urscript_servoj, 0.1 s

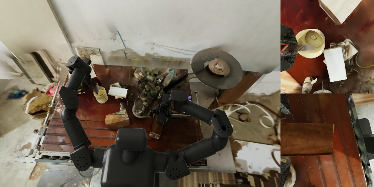R joints -137 -59 128 -125 -22 -20 80, 297 -180 225, -17 4 -98, 25 97 0, 95. L joints -117 32 -117 -46 54 83 -73, 550 350 246, 3 -26 -96, -31 -92 24, 13. Camera -81 -49 1307, 49 2 -87, 5 -100 1
servoj([-2.3844, -1.0383, 2.2394, -2.1888, -0.3923, -0.3422, 1.3911]) # right
rq_move(0) # right
servoj([-2.0450, 0.5599, -2.0485, -0.8082, 0.9443, 1.4424, -1.2821]) # left
rq_move(220) # left

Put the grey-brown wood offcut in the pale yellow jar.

servoj([-2.0361, 0.5229, -2.0699, -0.7668, 0.9202, 1.4339, -1.3009]) # left
rq_move(255) # left
